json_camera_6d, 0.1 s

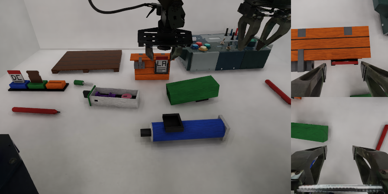R 273 -132 442, -11 70 70, 97 -6 21, 51. L 53 -129 557, -1 38 92, 100 1 1, 52. Camera 324, -1 -80 -60
{"right": {"position": [0.273, -0.132, 0.442], "rotation": [-0.195, -0.707, 0.680, 0.975, -0.062, 0.215], "gripper": 0.051}, "left": {"position": [0.053, -0.129, 0.557], "rotation": [0.005, -0.923, 0.385, 1.000, 0.010, 0.011], "gripper": 0.052}}

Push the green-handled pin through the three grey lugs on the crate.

{"right": {"position": [0.245, -0.142, 0.459], "rotation": [-0.363, -0.704, 0.611, 0.918, -0.155, 0.366], "gripper": 0.067}, "left": {"position": [0.048, -0.163, 0.535], "rotation": [0.056, -0.926, 0.374, 0.998, 0.042, -0.046], "gripper": 0.053}}
